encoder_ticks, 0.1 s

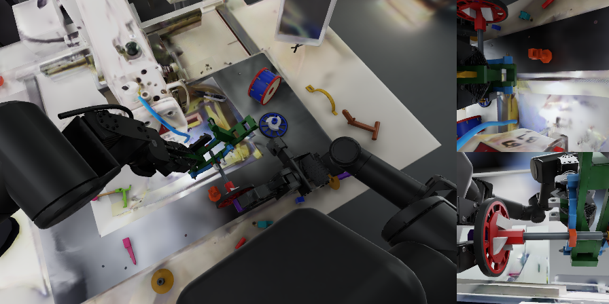R joints 13 -43 6 -107 -103 70 47, 227 -67 179, 1 94 34, 0 34 -94, 20. L joints -97 40 -77 -121 -104 -68 26, 366 -5 223, 0 -50 -87, 100 -1 0, 16. Camera 137 14 757, 35 -19 -92, -47 -88 0
2196,1559,2116,832,873,2850,2588,20,948,2504,1167,669,866,1270,2343,16

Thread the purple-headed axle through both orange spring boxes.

2146,1546,2155,865,860,2839,2590,0,948,2504,1167,669,866,1271,2343,0
